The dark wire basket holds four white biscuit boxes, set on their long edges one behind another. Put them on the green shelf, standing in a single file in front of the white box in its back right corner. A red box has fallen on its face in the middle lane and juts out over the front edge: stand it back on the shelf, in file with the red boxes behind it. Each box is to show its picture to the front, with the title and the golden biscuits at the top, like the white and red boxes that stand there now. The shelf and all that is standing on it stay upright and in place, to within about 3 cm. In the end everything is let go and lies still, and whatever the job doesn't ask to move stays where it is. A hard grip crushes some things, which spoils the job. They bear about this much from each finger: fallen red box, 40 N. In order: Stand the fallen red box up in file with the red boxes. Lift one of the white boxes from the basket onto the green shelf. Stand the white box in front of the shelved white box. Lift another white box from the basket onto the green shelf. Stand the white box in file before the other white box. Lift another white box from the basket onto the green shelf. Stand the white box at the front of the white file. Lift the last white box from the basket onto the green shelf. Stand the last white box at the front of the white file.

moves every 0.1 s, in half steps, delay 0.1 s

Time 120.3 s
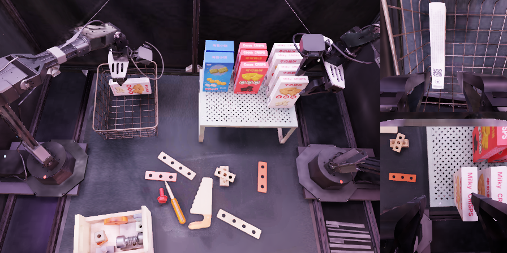C563 R577655363451587499501502600056 L440706404498600503492497600039

R493498478500502523500 L504518517
R493498480500502523500 L502522511
R490500475499500525500 L499526508
R491498478500500523500 L500526506
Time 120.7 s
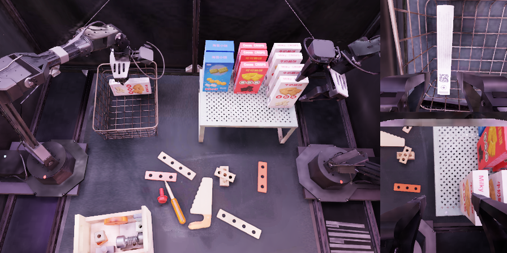C563 R576655359439579499501502600056 L441709407499600505492495600039

R494498487499502515500 L500524506
R495496496499500508500 L499526502
R496498499 L498526499
R496496500 L498522499
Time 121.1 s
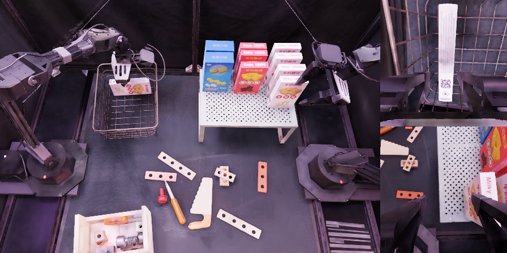C563 R576655357433575499501501600056 L441714408499600505492495600039

R496496500 L498520499
R496496499 L498518499
R497496501 L498518499
L500516500
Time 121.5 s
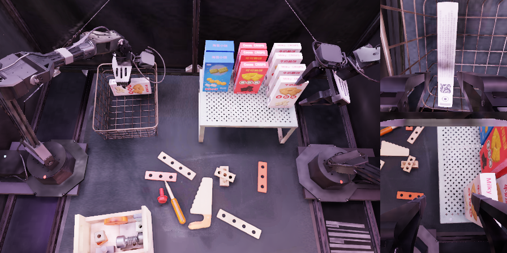C563 R575655356433574499501502600056 L441717408499600505492495600039

L498516499
L498514499
L498512499
L498510499
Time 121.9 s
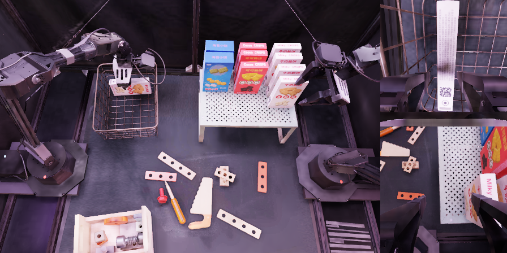C563 R575655356433574499501502600056 L441718408499600505492495600039

L499512497
L499512497
L499512497
L498514499
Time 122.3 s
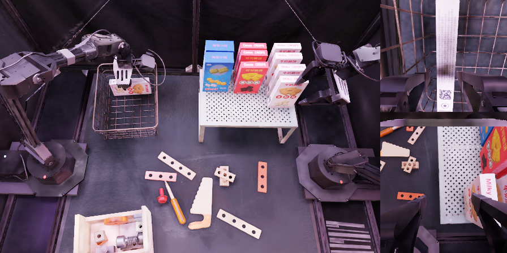C563 R575655357433574499501502600056 L441720408499600505492495600039

L498512499
L499512497
L499512497
L499512497
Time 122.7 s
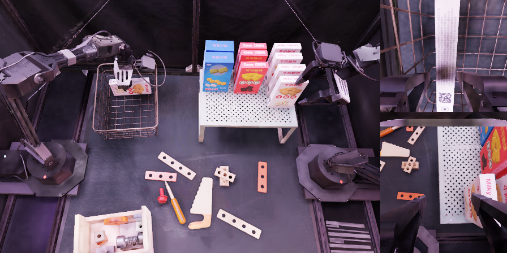C563 R575655357433574499501502600056 L441722408499600505492495600039

L499508497
L499506497
L499504497
L499504497
L499502497500500500461
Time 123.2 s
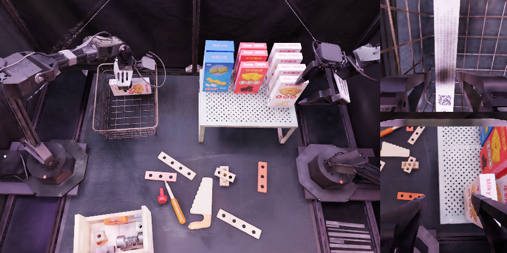C563 R575655357433574499501502600056 L441722408499600505492495600039

L499502497500500500461
L498502499500500500475
L500502500500500500479
L501502498500500500479
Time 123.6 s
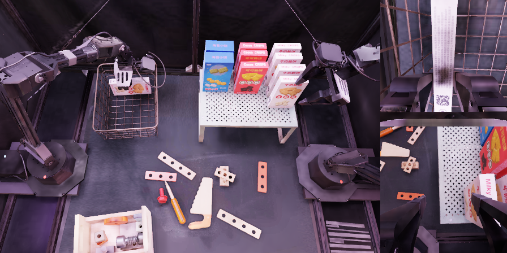C563 R575655357433574499501502600056 L441722408499600505492495600021

L498502499500500500479
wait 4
L506474500
L512446502
L511402504
L514366509
L517346506506502496490
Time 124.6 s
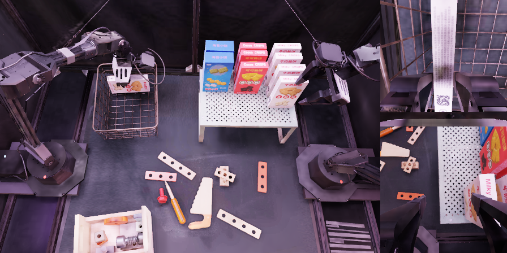C563 R575655357433574499501502600056 L440712408497600503491497600021

L516344502506502496490
L530348482504502489490
L541352466505502482490
L553386451505504476490
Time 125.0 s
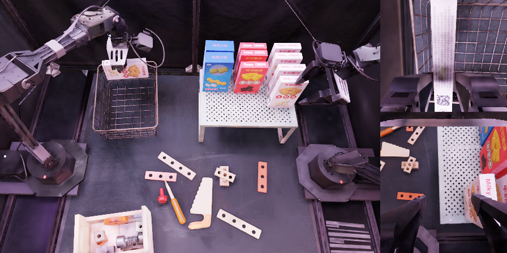C563 R575655357433574499501502600056 L443689406500600503491497600021

L557416445505504474490
L559434441505504474490
L542454458505502482490
L544468452503504482490
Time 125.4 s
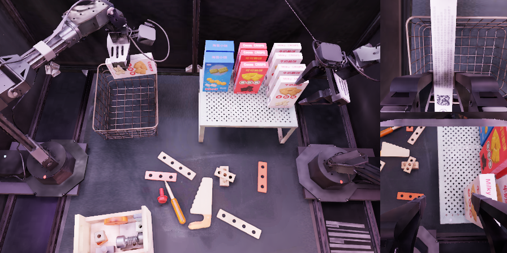C563 R575655357433574499501502600056 L452678397512599505492496600021

L547476443502502477490
L555478433503502475490
L546480447501504481490
L546482447501504479490
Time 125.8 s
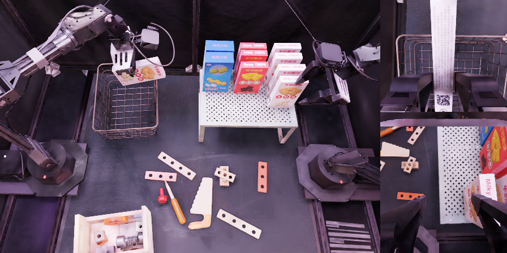C563 R575655357433574499501502600056 L460676387523597505493497600021

L549484444502502477490
L557480434501502475490
L546482447501504481490
L547484449501504481490
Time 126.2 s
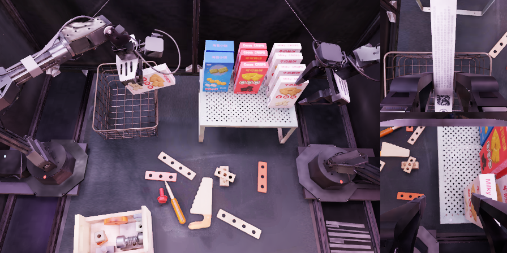C563 R575655357433574499501502600056 L468675378533594505494497600021

L552484447502502477490
L563482436502502473490
L550482448501504479490
L553484456500504478490
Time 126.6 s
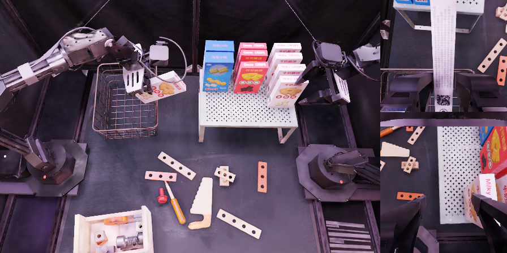C563 R575655357433574499501502600056 L475674371543590505494497600021

L562484459500502477490
L575484456501502475490
L560486461501504481490
L563490470499504480490
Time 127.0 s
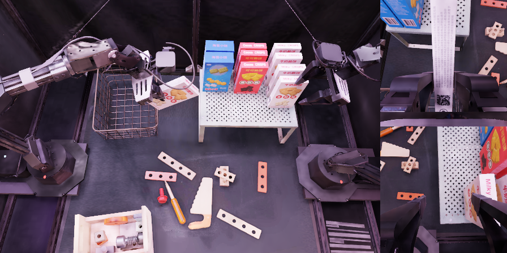C563 R575655357433574499501502600056 L486672363555583505495497600021

L575492477500502478490
L588492478498502476490
L569490477498502482490
L573482483501502481490
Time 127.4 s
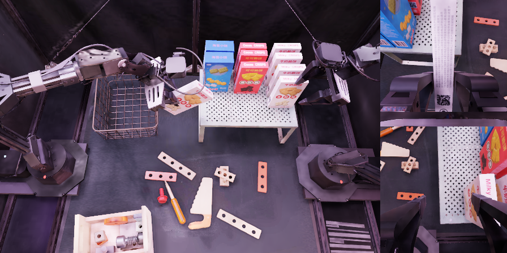C563 R575655357433574499501502600056 L497674360563578504496499600021

L584478487500502477490
L595476487502502473490
L573476489501502479490
L573478487501502479490
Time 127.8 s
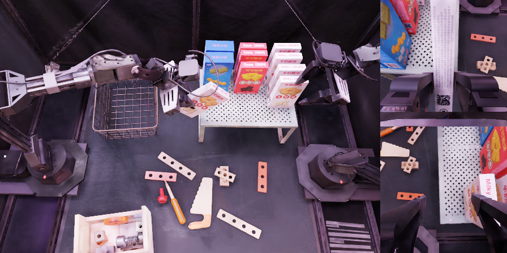C563 R575655357433574499501502600056 L508673358570572504496499600021

L584476487500504477490
L596474485502504473490
L574474485502504477490
L573472487501502479490
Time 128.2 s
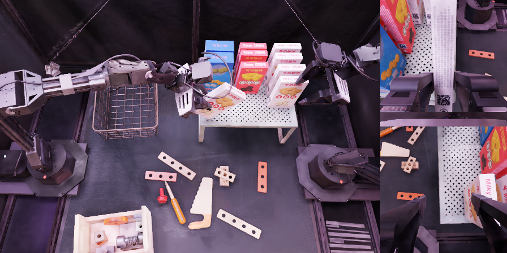C563 R575655357433574499501502600056 L522673357577563503497500600021

L582470486501502479490
L593470486502502477490
L573472489503502482490
L573470489503502486490
